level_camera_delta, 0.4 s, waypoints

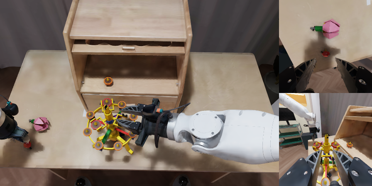R -60 606 287, -89 33 32, 34 0 94, 31. L -453 786 274, 7 100 -3, 96 -8 -28, 58. Camera 861, 0 85 52, 100 0 0

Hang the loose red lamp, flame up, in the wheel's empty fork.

R500500500 L503555498500500500488
